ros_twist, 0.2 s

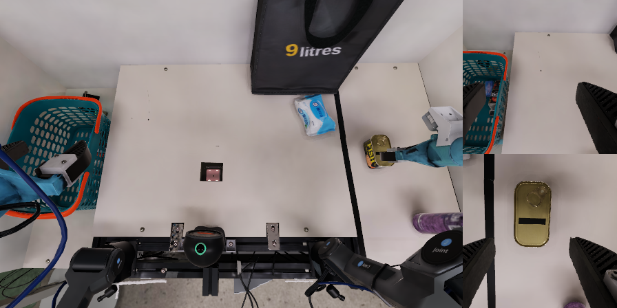R 259 -482 262, 26 2 -97, 7 -100 -1, 81. L 211 283 470, 78 -2 -63, -1 -100 2, 95. Camera 92 -33 827, 29 1 -96, 0 -100 -1

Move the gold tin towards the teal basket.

right_twist: {linear: {x: 0.000, y: -0.015, z: -0.014}, angular: {x: 0.01, y: 0.03, z: 0.02}}
right_gripper: {position: 0.081}
left_twist: {linear: {x: 0.000, y: 0.000, z: 0.000}, angular: {x: 0.00, y: 0.00, z: 0.00}}
left_gripper: {position: 0.095}
